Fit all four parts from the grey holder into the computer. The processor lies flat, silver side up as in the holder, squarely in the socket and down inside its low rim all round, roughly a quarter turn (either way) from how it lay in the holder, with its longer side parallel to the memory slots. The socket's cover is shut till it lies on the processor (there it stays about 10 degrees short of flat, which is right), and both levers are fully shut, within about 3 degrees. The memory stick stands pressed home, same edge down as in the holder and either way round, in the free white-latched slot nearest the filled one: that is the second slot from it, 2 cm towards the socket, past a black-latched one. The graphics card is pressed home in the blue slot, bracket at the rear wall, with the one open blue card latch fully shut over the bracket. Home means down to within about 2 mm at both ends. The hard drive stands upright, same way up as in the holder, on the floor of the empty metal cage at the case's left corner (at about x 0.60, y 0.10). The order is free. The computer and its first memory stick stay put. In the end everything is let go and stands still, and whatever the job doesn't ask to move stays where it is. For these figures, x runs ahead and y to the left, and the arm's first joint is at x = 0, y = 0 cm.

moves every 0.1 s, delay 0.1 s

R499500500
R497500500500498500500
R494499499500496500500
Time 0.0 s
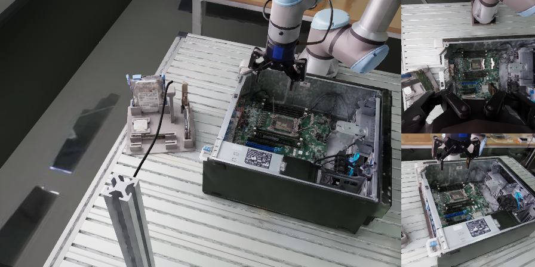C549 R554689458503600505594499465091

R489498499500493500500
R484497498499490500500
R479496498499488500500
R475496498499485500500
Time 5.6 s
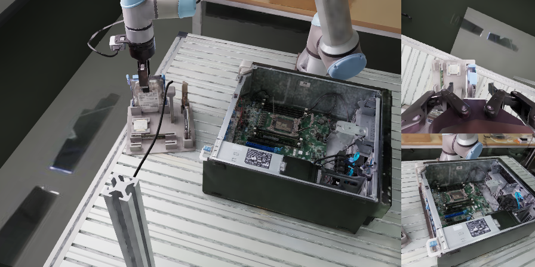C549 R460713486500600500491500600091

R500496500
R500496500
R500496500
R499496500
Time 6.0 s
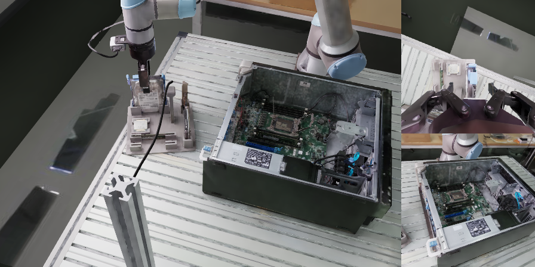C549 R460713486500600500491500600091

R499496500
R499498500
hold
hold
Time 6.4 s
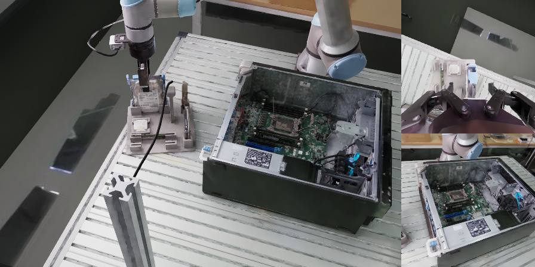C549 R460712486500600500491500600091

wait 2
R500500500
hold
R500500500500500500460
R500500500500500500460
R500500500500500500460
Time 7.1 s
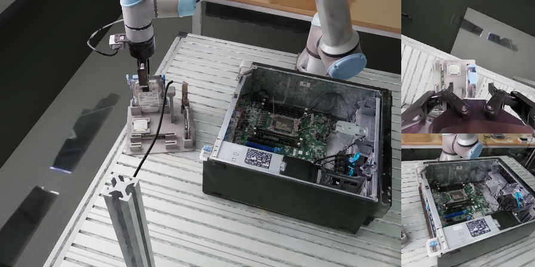C549 R460712486499600500491500600091

hold
R500500500500500500460
R500500500500500500460
R500500500500500500460
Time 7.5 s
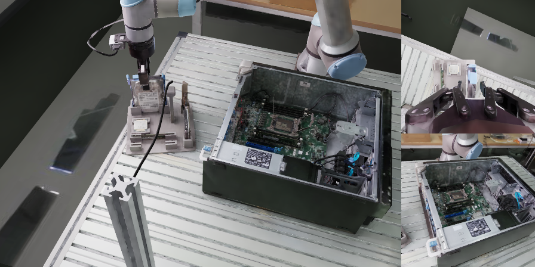C549 R460712486499600500491500600052

R500500500500500500460
R500500500500500500460
R500500500500500500465
R500500500500500500475
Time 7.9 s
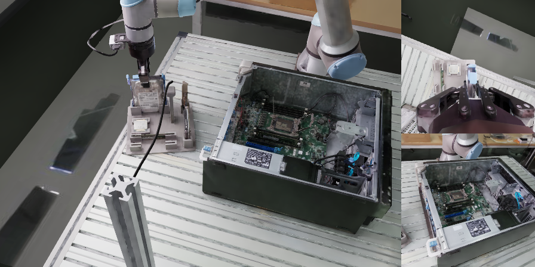C549 R460712486499600500491500600025

R500500500500500500475
R500500500500500500475
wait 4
R500494500
R500488500
R500482500
R500478500
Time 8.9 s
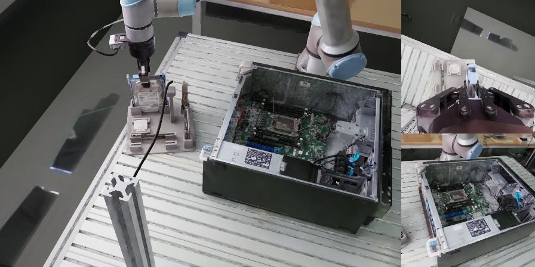C549 R460711486500600500491500600025

R500476500
R500475500
R499474500
R499474500
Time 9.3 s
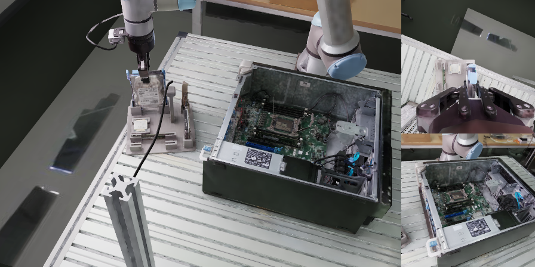C549 R460706486500600500491500600025

R499480500
R499486500
R499491500
R499494500
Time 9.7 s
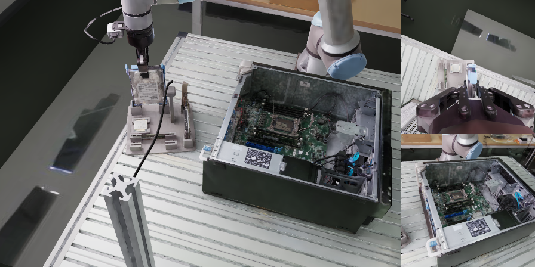C549 R460702486500600500491500600025

R499497500
hold
hold
hold
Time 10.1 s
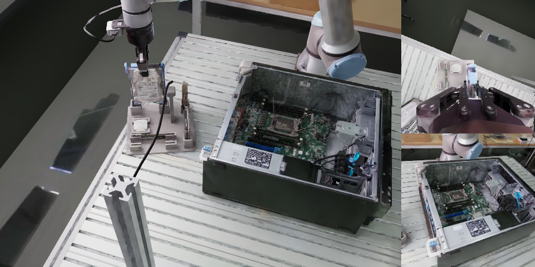C549 R460700486500600500491500600025

hold
R498490500
R495463499
R494427499
R496394500
R502380500
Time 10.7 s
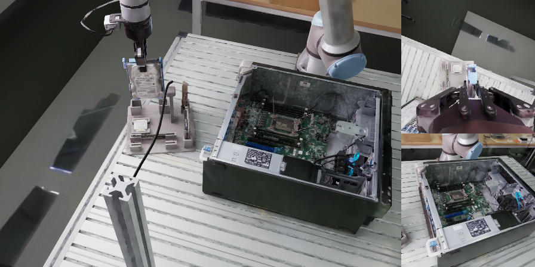C549 R459693486499600500491500600025

R506392501
R507422501
R506452501
R504474500
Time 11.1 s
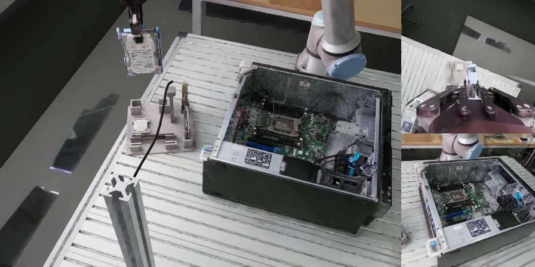C549 R459668486499600500491500600025

R503488500
R501495500
hold
R500503500
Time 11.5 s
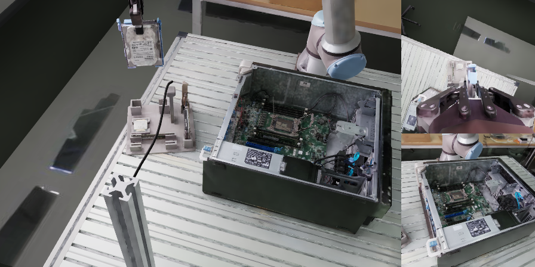C549 R460662486499600500491500600025

R499505500
R499505500
R499505500
R500504500
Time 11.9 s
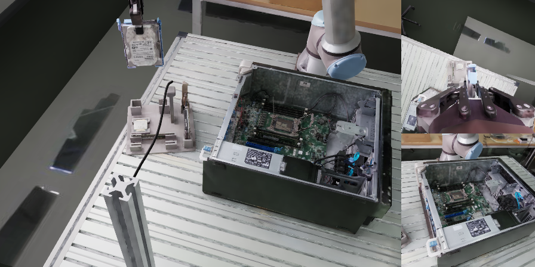C549 R460662486499600500491500600025

R500502500
hold
hold
hold
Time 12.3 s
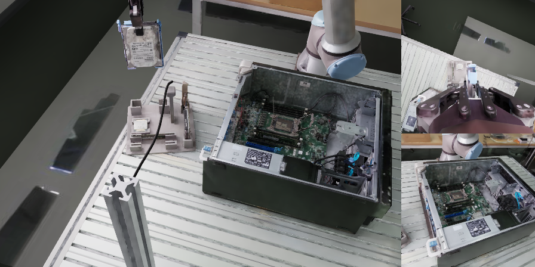C549 R460663486499600500491500600025

hold
R502499496
R507499484500501500490
R516499465499502500490
R528500443499504499490
R542500420498506499490
R558500401498508499490
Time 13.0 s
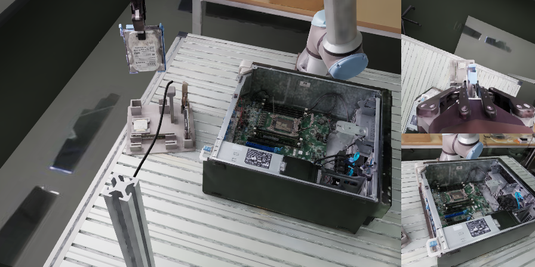C549 R463663479500600500493500600025

R575500385498509498490
R562500408498507499490
R575499401498508498490
R590499396498509498490
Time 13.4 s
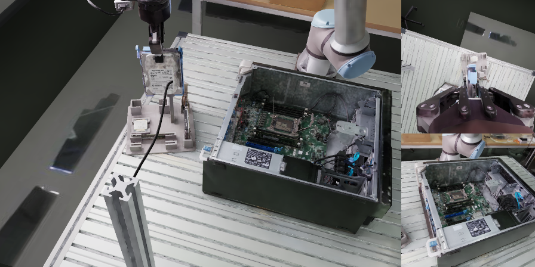C549 R477663455501600498499502600025

R575499417499507498490
R593499409499509498490
R610499407499510497490
R591500426499508498490
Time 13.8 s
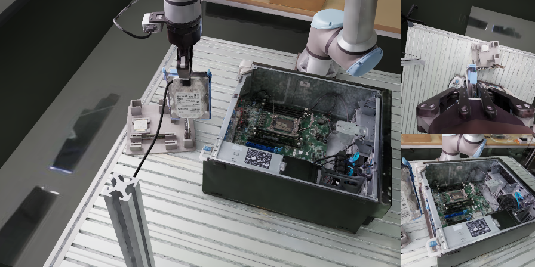C549 R497663433503600497506503600025

R609499422499509497490
R622499424499509497490
R600499441500508497490
R614499441500508497490
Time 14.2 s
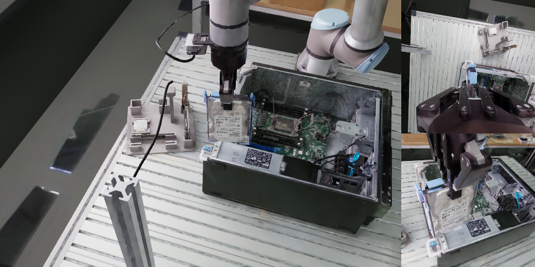C549 R522663413505600496514503599025

R622499446500509496490
R598499459500507497490
R607499462501508497490
R608499468501508497490
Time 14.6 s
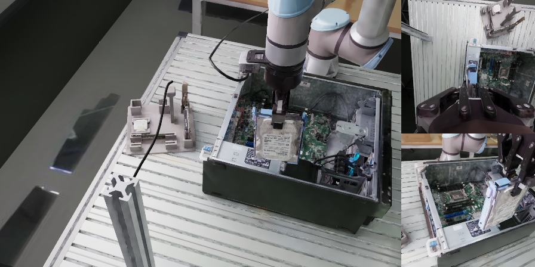C549 R549663400507600496520502598025

R611499472501508497490
R606499478501507497490
R591499484501506497490
R569499490501504498490
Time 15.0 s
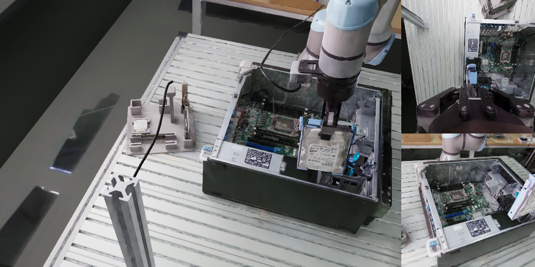C549 R574663393509599497527501596025

R545499494501503499490
R526499497
R514499499
R507499500
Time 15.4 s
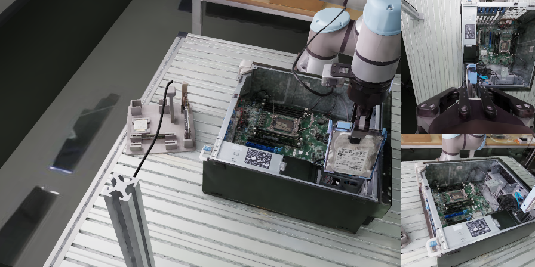C549 R587663391511599497529500596025

R504499500
hold
hold
hold
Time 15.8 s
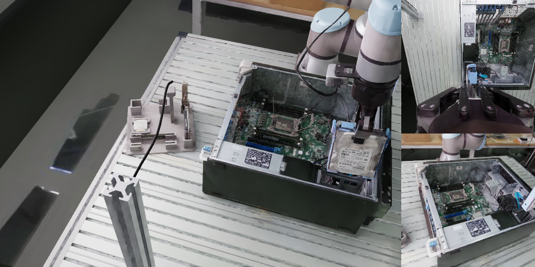C549 R589663391511599497530499595025

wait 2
R499506500
R499511500
R499516500
R499518500
R499518500
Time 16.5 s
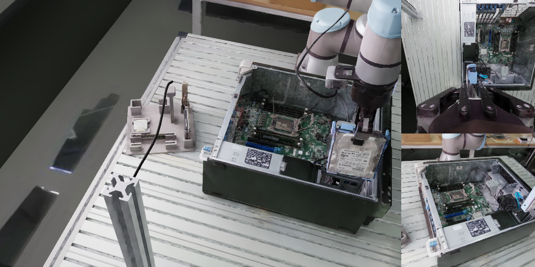C549 R589665391511599497530499595025

R499517500
R499516499
R499515499
R499514499
